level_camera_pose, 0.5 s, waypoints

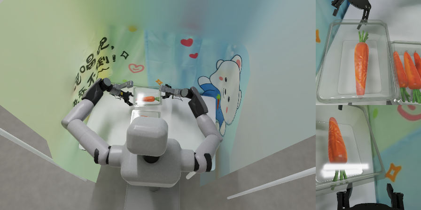R 54 1179 771, -59 65 48, 24 -43 87, 70. L -179 1201 706, 62 78 2, 4 -1 -100, 70. Camera 1319, 1 87 48, 100 -1 0
R514795443441565548524457587070 L455800427562578502504499400070

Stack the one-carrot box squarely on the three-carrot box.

R513791429441566546524460589070 L454795415563578501501500400070
